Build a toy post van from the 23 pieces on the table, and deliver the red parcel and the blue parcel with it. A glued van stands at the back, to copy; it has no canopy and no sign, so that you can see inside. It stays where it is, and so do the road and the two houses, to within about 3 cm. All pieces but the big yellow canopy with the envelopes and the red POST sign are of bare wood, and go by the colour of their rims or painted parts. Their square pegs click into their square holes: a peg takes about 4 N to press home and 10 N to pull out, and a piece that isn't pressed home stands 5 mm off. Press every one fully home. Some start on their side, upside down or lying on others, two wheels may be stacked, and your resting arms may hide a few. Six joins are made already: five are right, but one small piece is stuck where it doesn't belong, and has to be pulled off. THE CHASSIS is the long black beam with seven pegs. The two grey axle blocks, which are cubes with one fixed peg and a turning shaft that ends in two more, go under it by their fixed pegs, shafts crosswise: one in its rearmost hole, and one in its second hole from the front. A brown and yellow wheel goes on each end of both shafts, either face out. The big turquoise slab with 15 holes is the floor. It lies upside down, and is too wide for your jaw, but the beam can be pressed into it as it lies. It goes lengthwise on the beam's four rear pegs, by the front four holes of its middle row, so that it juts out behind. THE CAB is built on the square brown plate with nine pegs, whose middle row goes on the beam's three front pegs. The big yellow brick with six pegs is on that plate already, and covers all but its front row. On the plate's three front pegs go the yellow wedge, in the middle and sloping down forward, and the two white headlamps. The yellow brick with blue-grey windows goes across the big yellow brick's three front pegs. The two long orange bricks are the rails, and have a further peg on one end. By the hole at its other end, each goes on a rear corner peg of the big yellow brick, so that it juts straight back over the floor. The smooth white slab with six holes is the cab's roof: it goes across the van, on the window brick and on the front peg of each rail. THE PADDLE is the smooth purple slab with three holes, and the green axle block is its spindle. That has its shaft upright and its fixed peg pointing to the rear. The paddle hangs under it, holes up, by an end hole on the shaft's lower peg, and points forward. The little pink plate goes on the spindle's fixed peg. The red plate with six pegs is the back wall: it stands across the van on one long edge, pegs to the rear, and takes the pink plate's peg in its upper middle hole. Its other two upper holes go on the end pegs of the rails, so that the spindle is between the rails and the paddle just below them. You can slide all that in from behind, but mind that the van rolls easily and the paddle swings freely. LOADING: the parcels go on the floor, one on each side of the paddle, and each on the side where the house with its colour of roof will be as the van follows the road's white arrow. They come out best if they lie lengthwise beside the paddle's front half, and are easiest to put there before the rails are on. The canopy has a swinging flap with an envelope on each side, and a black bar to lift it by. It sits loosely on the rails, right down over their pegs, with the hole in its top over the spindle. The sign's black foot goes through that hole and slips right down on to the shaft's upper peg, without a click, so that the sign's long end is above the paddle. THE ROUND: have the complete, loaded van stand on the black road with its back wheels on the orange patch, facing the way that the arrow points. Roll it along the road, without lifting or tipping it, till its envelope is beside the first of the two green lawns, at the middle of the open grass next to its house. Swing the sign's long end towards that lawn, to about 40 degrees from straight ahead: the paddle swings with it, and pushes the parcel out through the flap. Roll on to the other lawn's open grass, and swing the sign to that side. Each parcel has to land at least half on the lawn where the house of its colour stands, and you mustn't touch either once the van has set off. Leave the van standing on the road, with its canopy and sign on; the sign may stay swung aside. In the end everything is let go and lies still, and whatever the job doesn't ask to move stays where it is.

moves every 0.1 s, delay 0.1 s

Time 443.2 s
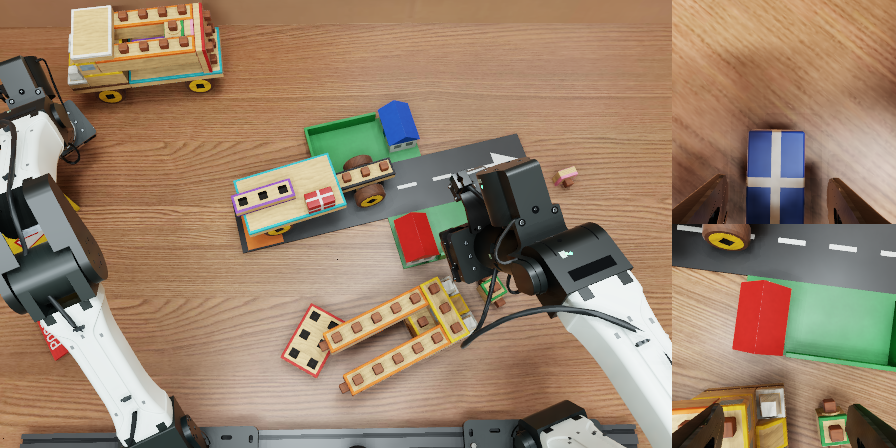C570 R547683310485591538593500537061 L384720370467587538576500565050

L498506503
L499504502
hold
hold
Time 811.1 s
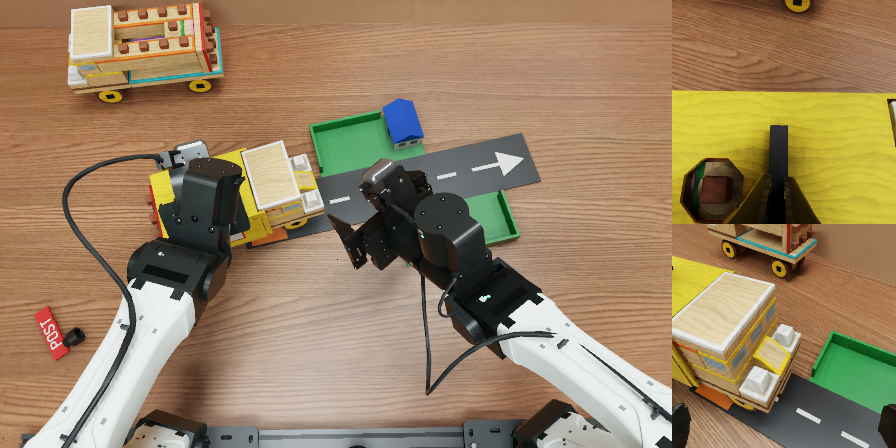C570 R510676323441544568576499566093 L460683330480569569595498530009

L528499505498499500491
L526499504498502500491
L525499504498503500492
L525498503497504500491
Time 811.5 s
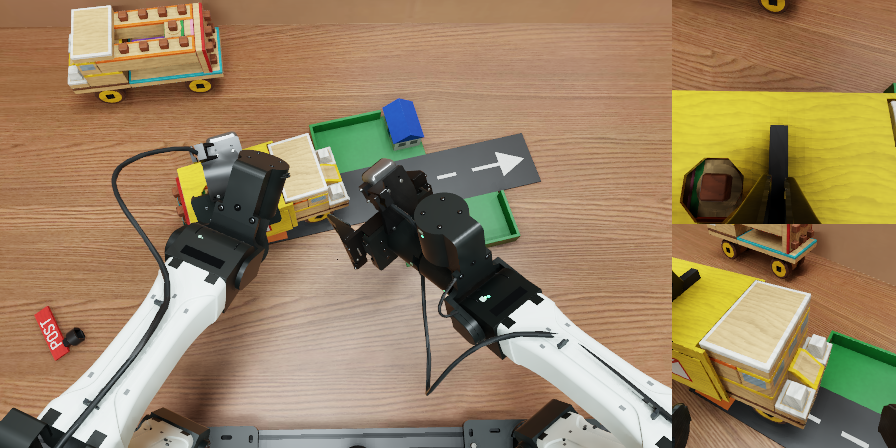C570 R510676323441544568576499566093 L468683332479569569595498530009

L525498503497504500491
L518498501497503500491
L518498500497503500491
L520499501497503499491
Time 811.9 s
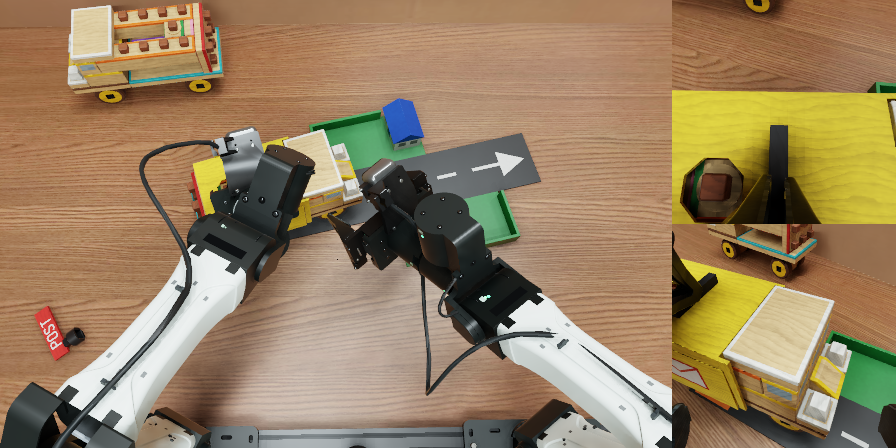C570 R510676323441544568576499566093 L473683334478569569595499531009

L521499501497504499491
L516500500497504499491
L514500499497503498491
L514500499497503498491
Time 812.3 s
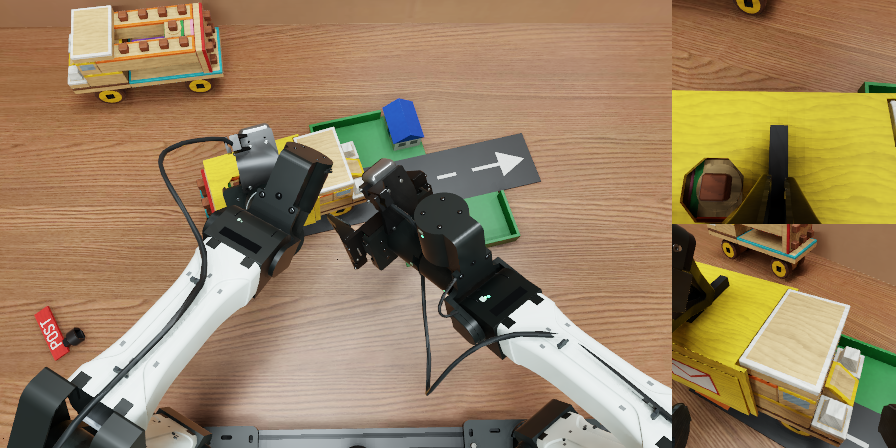C570 R510676323441544568576499566093 L477683335478569569595500530009

L515500500497503498491
L516500500497504498491
L514500499497503498491
L513501499497503498491
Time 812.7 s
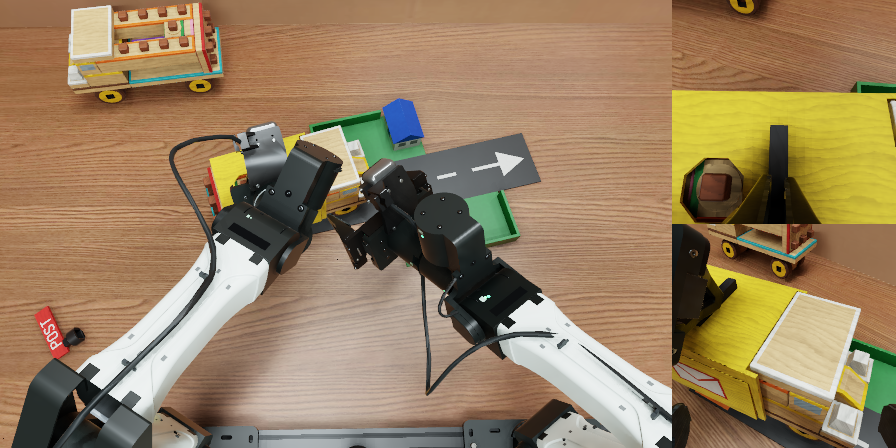C570 R510676323441544568576499566093 L479683335478568570595500530009

L511500499497503498491
L510501498496503498491
L509501498496503498491
L508500498497503498491
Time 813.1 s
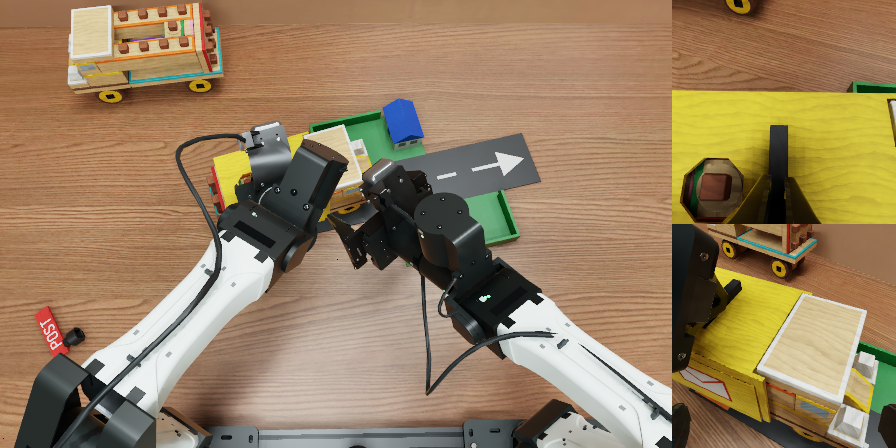C570 R510676323441544568576499566093 L480683336478568570595500530009

L507500498497503498491
L506500497497503498491
L507500498497503498491
L507500498497503498491
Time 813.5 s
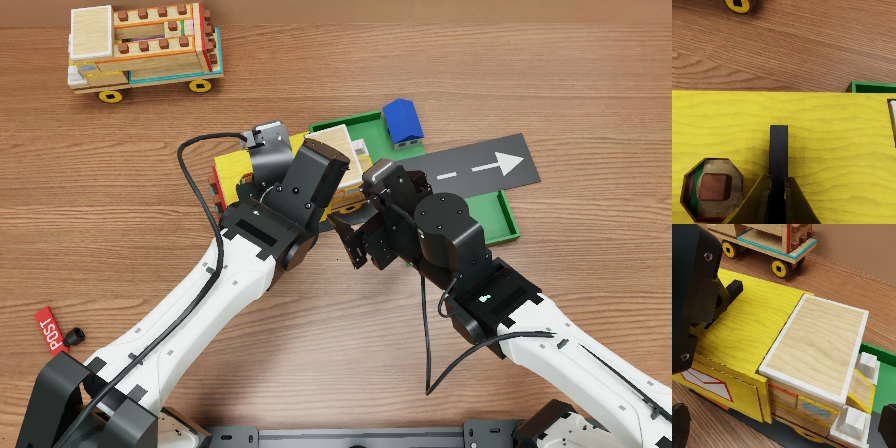C570 R510676323441544568576499566093 L480682336478569569595500530009

L506500498498503498491
L506501498499503498491
L505501498499503499491
L505501498499503499491
L505501498499503499491
L505501498499503499491
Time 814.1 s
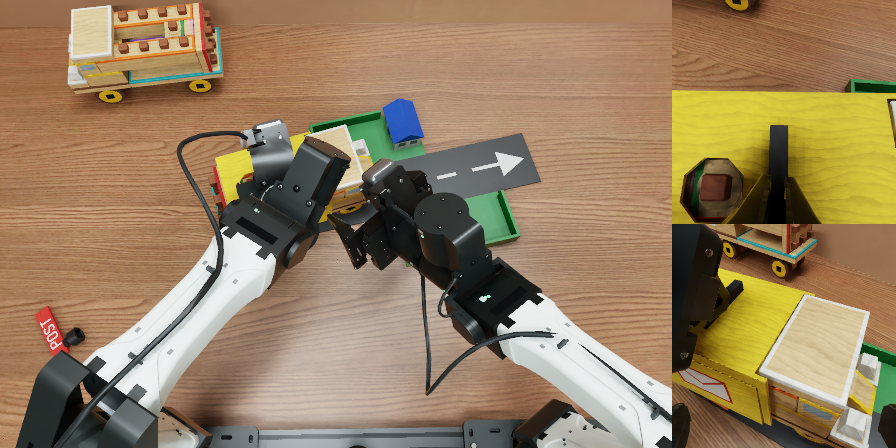C570 R510676323441544568576499566093 L481682336479570569596500530009

L504501498
L503501498
L501501498
L499501498
